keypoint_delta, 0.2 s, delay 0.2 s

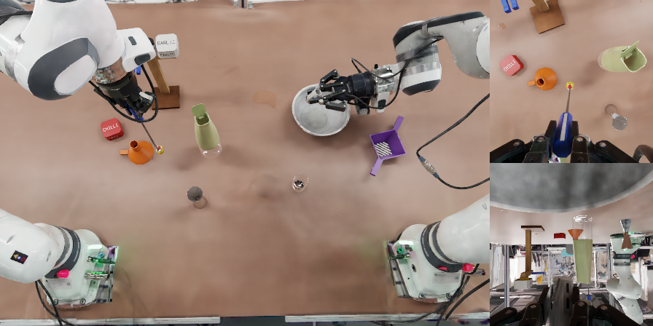R 200 865 520, -98 18 -13, 14 2 -99, 26. L -265 687 373, -4 100 0, 97 4 -25, 18. Camera 1055, -1 94 33, 100 1 0

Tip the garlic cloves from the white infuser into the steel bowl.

R552542511500472498489470548 L501540495487499504520501492
